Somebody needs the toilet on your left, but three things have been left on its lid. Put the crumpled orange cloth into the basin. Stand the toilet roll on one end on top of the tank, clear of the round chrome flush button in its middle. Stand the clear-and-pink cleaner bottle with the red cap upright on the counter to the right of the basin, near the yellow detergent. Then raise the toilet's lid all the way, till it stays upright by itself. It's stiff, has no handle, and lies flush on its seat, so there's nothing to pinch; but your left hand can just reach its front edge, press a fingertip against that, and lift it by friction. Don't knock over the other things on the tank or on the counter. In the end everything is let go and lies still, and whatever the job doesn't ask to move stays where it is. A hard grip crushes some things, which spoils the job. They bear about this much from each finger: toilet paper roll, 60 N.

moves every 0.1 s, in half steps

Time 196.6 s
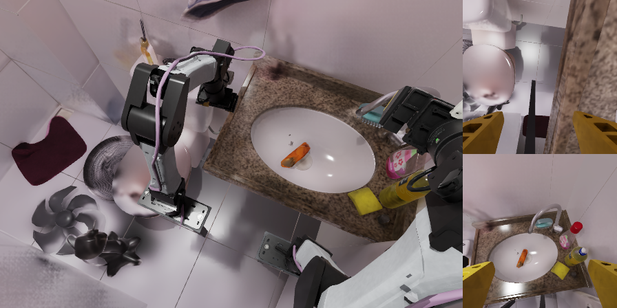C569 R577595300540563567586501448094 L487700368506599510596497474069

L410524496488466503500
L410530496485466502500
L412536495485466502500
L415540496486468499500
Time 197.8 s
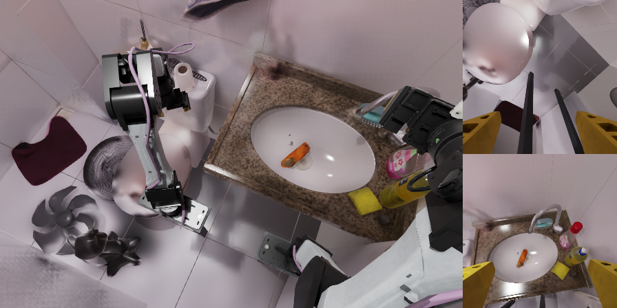C569 R577595300540563567586501448094 L446718373504600500597496526075

L430542506500472496500
L430544503501472495500
L431546501501474495500
L432548498501474495500
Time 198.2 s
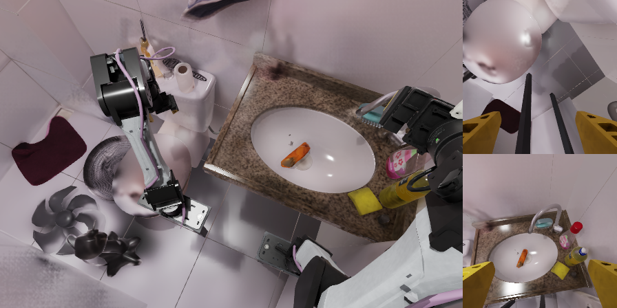C569 R577595300540563567586501448094 L434726373506600501592494540075

L431550496501474495500
L434550494501476495500
L435552491503476494500
L436554489503476494500
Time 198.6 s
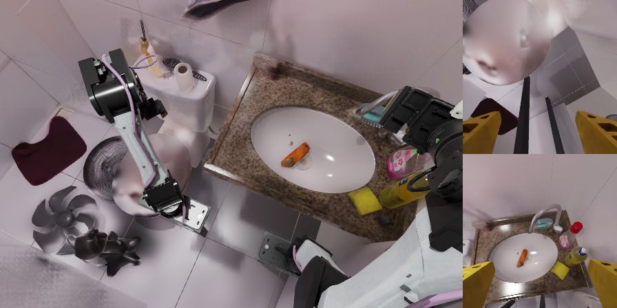C569 R577595300540563567586501448094 L423735372508600502585492552075

L437554488504478495500
L440556484504478495506
L443558482504478495506
L444558479504478495500
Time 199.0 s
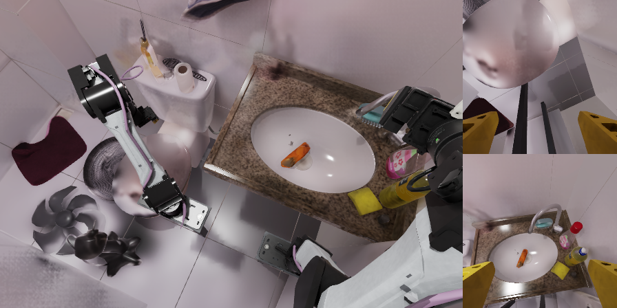C569 R577595300540563567586501448094 L414744370509600504579491560080

L445560476504478495500
L445558472504478495500
L448558470506478494500
L449560464506478494500
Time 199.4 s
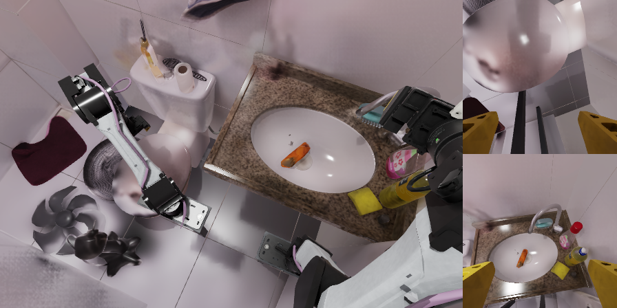C569 R577595300540563567586501448094 L404755365509599507570488570080

L453560462506478494500
L456560460504478495500
L459560457504478495500
L462560455505478497500
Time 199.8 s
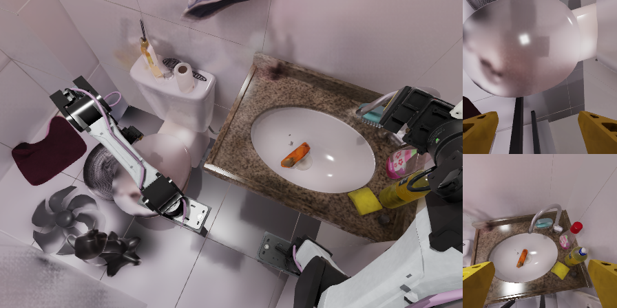C569 R577595300540563567586501448094 L396765358509599510561486578080

L463560452505478497500
L467562447504478495505
L470562448507478496505
L472560447507478496500
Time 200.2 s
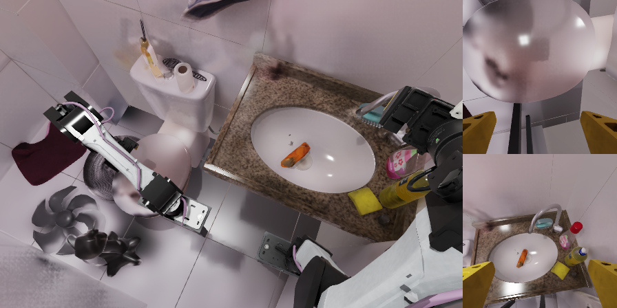C569 R577595300540563567586501448094 L390776350509599513551484585085

L479560443507478496500
L480560442507478496500
L483560443507478496500
L489560442507478496500
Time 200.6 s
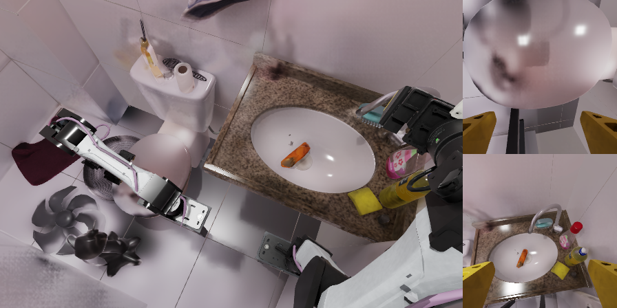C569 R577595300540563567586501448094 L386786340508598516540482590085

L495560439507478496500
L497560439505478497500
L502560436505478497505
L505558437507478496505
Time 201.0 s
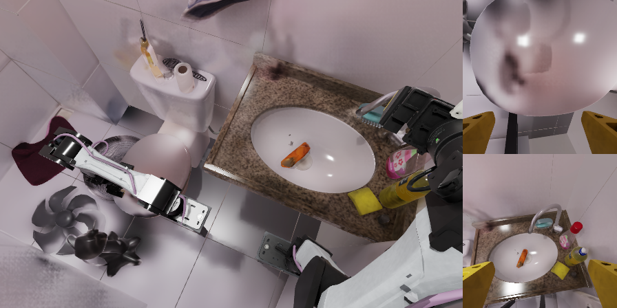C569 R577595300540563567586501448094 L384796330506598519529480594088

L510556437507478496500
L515556438507478496500
L520556438508478498500
L525556439508478498500
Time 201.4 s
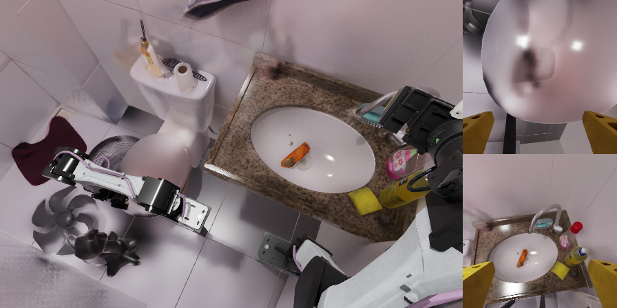C569 R577595300540563567586501448094 L385806319504598522516478596089

L531554441508478498500
L532548447508480498500
L529540458506482499500
L525530467506486499500
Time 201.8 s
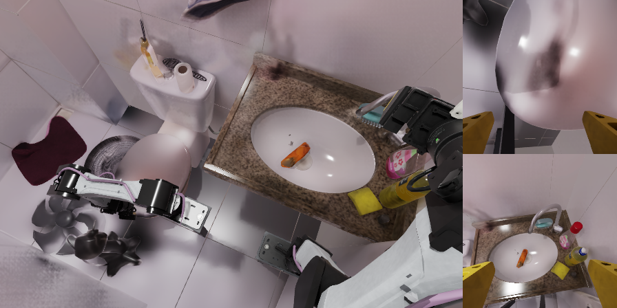C569 R577595300540563567586501448094 L390815310501597524505476597089

L518520478506490499500
L518516483506490499505
L519514485505492497505
L524512486505492497500
